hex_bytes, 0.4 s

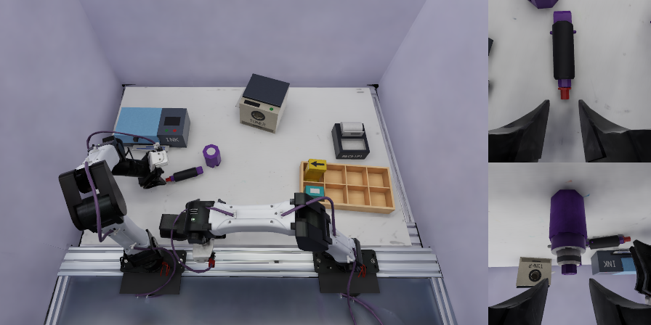R -111 821 294, -2 87 49, -100 -2 0, 58. L -293 909 428, 70 68 23, 29 2 -96, 41. Camera 957, -1 88 47, 100 1 0

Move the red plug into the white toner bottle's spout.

8008008008008008005267D4807872800800800862
